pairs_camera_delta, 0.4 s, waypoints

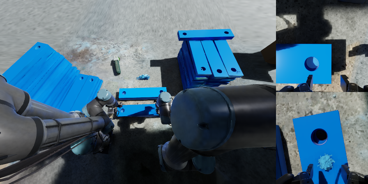R 181 155 853, 4 40 91, -17 90 -39, 56. L -193 139 841, 5 40 91, -100 5 3, 55. Camera 968, -5 -40 -91

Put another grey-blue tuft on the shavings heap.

R: position x=+6 y=+13 z=+28 rotation rx=+0.3 ry=+0.0 rz=+0.0 grip=-18 | L: position x=+0 y=+0 z=+0 grip=+1
